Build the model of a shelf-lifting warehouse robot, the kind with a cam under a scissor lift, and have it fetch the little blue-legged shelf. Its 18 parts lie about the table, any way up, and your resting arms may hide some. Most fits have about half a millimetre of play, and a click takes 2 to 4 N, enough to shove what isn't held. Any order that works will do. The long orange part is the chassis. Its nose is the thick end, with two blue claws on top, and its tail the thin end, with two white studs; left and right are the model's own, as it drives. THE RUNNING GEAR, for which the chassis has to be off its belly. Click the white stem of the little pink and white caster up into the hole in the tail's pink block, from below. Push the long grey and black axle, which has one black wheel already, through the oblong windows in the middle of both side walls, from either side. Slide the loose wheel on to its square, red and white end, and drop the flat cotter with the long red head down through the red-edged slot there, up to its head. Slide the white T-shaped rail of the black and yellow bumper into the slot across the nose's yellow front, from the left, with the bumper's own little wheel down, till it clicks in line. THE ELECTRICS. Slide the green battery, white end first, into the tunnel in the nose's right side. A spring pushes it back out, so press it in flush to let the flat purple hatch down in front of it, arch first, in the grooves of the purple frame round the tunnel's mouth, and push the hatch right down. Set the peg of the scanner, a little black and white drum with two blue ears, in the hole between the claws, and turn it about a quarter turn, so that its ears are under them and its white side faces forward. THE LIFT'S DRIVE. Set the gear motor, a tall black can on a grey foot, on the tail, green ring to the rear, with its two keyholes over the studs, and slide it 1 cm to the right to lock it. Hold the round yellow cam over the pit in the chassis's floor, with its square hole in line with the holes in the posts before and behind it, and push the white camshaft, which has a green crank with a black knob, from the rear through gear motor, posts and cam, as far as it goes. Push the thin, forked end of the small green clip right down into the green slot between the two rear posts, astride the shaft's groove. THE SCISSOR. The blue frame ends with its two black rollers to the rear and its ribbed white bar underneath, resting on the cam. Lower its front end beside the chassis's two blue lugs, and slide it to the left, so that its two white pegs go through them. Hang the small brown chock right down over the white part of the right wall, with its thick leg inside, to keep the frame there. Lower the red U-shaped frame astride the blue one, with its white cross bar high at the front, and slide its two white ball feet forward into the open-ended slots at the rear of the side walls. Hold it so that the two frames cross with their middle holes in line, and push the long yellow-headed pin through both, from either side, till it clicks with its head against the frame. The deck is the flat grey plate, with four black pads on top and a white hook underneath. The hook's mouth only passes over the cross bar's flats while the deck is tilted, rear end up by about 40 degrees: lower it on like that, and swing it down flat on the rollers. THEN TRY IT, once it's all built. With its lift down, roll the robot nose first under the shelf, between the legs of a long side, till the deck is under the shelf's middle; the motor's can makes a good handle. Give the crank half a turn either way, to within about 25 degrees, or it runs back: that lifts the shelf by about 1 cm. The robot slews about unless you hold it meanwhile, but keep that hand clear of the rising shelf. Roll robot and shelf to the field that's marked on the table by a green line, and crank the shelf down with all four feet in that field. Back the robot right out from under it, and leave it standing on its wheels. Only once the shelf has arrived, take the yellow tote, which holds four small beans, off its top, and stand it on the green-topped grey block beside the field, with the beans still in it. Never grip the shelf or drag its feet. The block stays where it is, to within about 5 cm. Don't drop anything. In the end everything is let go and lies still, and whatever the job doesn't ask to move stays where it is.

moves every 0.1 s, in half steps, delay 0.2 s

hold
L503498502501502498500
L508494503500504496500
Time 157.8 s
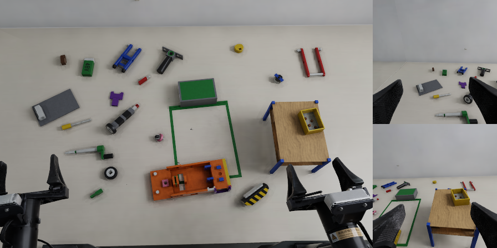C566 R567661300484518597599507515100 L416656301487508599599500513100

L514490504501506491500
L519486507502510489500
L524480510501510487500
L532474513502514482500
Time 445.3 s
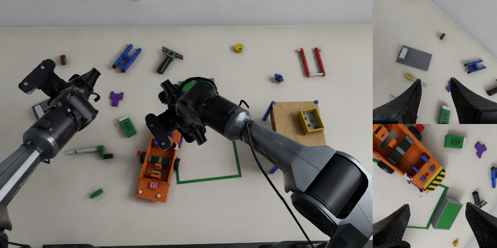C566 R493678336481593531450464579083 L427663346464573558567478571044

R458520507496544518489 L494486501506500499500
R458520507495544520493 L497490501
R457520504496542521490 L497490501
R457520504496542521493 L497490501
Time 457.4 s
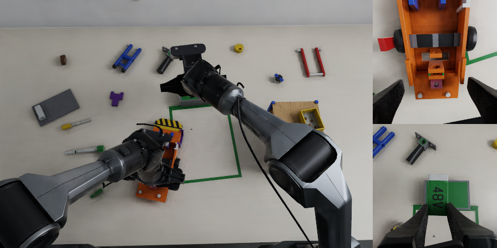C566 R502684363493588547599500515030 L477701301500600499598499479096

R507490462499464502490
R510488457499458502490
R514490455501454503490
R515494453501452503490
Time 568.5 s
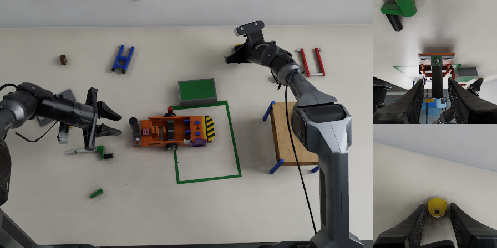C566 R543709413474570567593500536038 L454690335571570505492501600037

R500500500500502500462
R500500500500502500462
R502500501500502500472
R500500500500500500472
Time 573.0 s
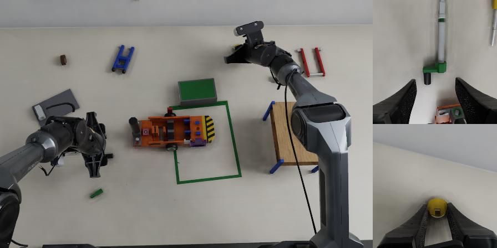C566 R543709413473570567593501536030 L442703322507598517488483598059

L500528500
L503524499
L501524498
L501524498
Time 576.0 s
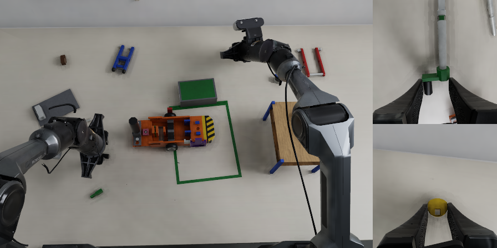C566 R538703407472575559595515526030 L440706323506599515517484597039

R482480449469530520490 L485474509503548507490
R484478450469532520490 L485474509503550507490
R482478449469532520490 L486474510504550505490
R482478449470532519490 L486474510506550506490
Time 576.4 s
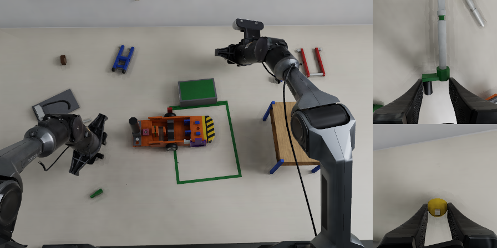C566 R534701399472582549596529506030 L438705323506599513543486589039

R482478449470530519490 L486474510504550505490
R480480448470530519490 L486474510504548505490
R480480448470530522490 L485474509504548505490
R479480447469532523490 L486474508505548503490
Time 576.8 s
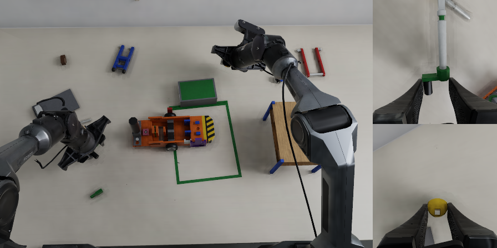C566 R531699391471587540591538484030 L436704323506599511567488573039

R477478446469530523490 L486474508505550503490
R474478444466530524490 L485474509505550503490
R472478443466530524490 L486474510505548503490
R472478443466530524490 L488474509505548503490
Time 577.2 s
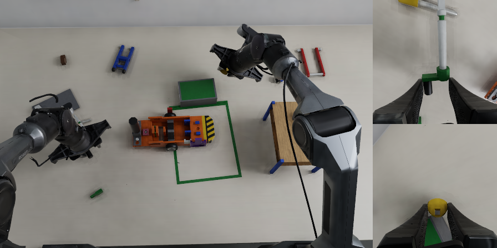C566 R528697383468590530582542462030 L433702323507599509585490552039

R469478443467530522490 L488474509505548503490
R465478443467530522490 L486474508505550503490
R460480440466530524490 L486472508506550501490
R455480439465530526490 L486472508506550501490
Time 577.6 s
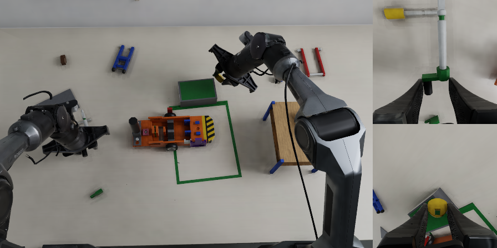C566 R523695375462590520570542442030 L431701323507599507596491527039

R451482439465528526490 L486472508506548501490
R446482439464528525490 L487472506506548501490
R438484436464528525490 L487472506506548501490
R432486435464528525490 L487472506504548500490
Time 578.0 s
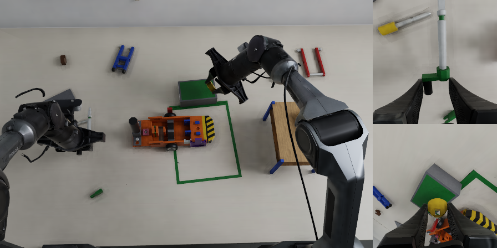C566 R516693366454588512554538425030 L429699323508600506600493499039

R428490434466526524490 L487474506504546500490
R424492437467524522490 L487474506504544500490
R441492452475520517490 L491476506506534499490
R440490456477520519490 L491476506506532499490
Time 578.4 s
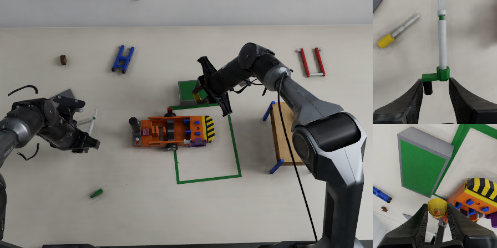C566 R506692356446584503538528412030 L427698323508600504596493472039

R436490456476522520490 L491476506506534499490
R444490461480520518490 L491476506506530499490
R439492458475522517490 L493476507506532499490
R435492453474522519490 L494478506504536500490
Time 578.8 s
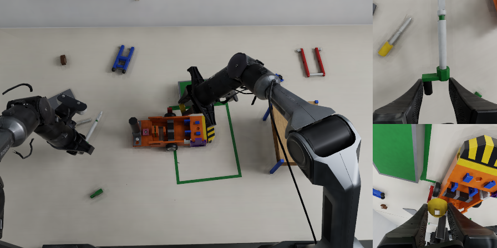C566 R496693349439579498527518405030 L425697323509600503588494454039

R445492459476520516490 L496478507504530500490
R445496459476520516490 L496480507504534500490
R445500459476522516490 L493480507506540501490
R461510471483516513490 L492480509505546503490
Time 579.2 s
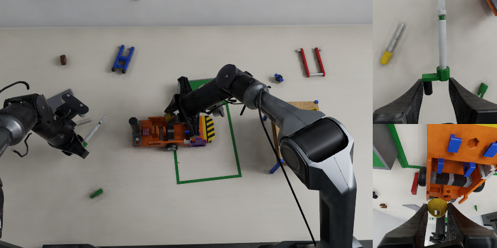C566 R486693342433574495516508402030 L425696323509600502578494438039

R477518484490510508490 L496482510505550503490
R493512496495504504490 L497484512504550505490
R502510501 L500488512501552506490
R503504499 L503494514500550507490
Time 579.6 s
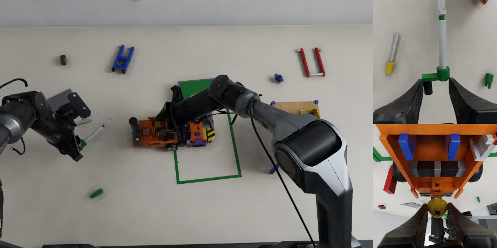C566 R480695337429570495508501400030 L425695324509600502561496421039

L509498515499552509490
L513502520501552510490
L517504525500552512490
L519510530500550512490
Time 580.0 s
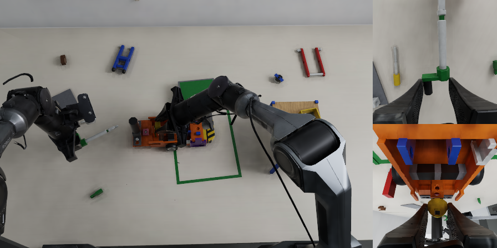C566 R480696337429570495508501400030 L425695326506600501538498408039

L519512533500544512490
L513508525500532507490
L507506523501518506490
L501506524503508502490
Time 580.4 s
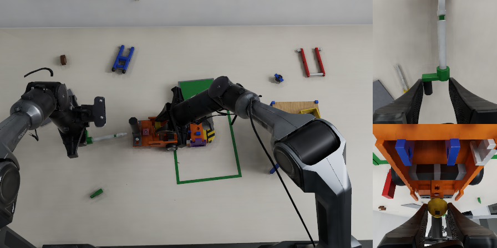C566 R480696337428569495507501400030 L429698330501600499513499401039

L500508526
L499506525
L499502521
L499500521
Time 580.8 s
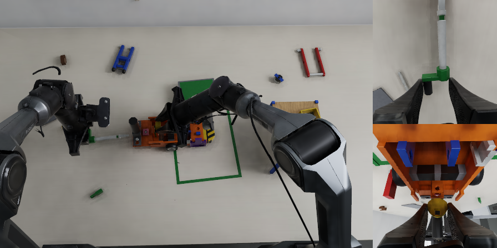C566 R480696337428569495507500400030 L429701332499600498508498400039

L499502521
L500502523
L499500521
L499496516
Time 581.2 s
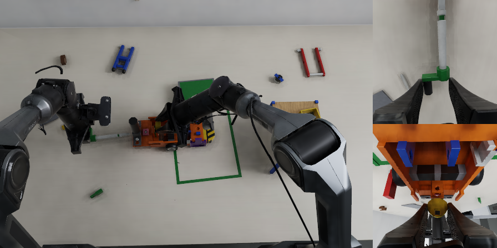C566 R480696337428569495507500400030 L430702334499600498508498400039

L499492513
L500492512
L500490512
L499492509
